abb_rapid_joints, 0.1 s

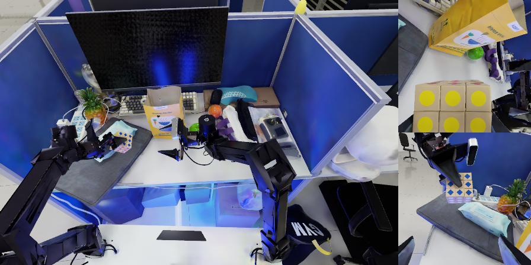R joints 34 110 67 37 -59 -18, 332 93 215, -4 100 -7, 98 5 18, 87. L joints 11 64 49 -28 43 -21, 320 249 214, 65 -56 -51, -5 -71 71, 56. Camera -118 -59 818, 63 1 -78, 2 -100 0
T_ROB_R: MoveAbsJ [33.6,110.3,66.7,37.1,-58.6,-18.0], vmax, fine, tool0;
T_ROB_R: g_MoveTo 86.6;
T_ROB_L: MoveAbsJ [11.1,63.6,49.0,-27.9,42.6,-21.4], vmax, fine, tool0;
T_ROB_L: g_MoveTo 56.4;

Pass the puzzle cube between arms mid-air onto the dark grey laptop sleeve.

T_ROB_R: MoveAbsJ [29.7,107.1,63.0,36.8,-62.9,-19.8], vmax, fine, tool0;
T_ROB_R: g_MoveTo 87.8;
T_ROB_L: MoveAbsJ [22.1,70.5,59.7,-45.9,43.0,-1.0], vmax, fine, tool0;
T_ROB_L: g_MoveTo 15.5;
